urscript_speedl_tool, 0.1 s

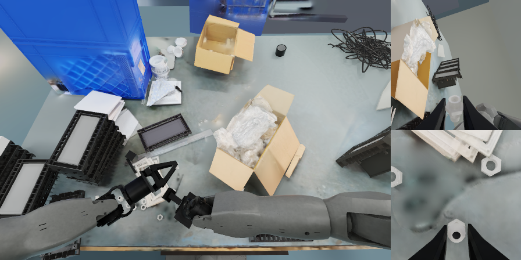R -49 803 142, -31 93 19, 52 0 85, 23. L -67 544 218, 81 -2 59, 15 -96 -25, 18. Base. Head 0 58. Camera 819, 0 85 53, 100 0 0

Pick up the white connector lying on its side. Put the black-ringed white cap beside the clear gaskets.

speedl(in_tool([0.000, 0.000, 0.000, 0.00, 0.00, 0.00]), a=5) # right
rq_move(158) # right
speedl(in_tool([0.000, 0.000, 0.000, 0.00, 0.00, 0.00]), a=5) # left
rq_move(218) # left
set_base([0.000, 0.000, 0.00])
set_head([0.00, 0.00])
